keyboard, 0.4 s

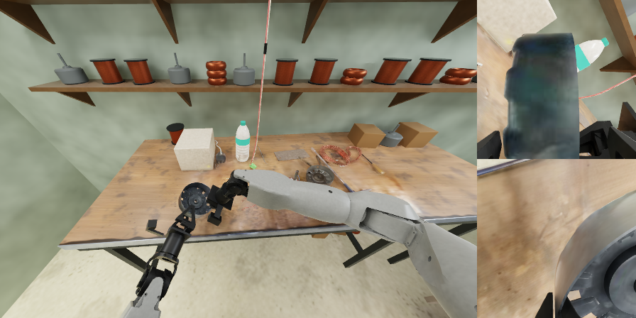R -113 542 336, -52 85 8, -83 -53 16, 4. L -190 500 285, 17 0 99, 54 -84 -10, 73. Base. Camera 638, 0 64 77, 100 0 0

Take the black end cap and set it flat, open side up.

R> d4 q1 l1 x4 L> a14 r4 s34 i1 j2
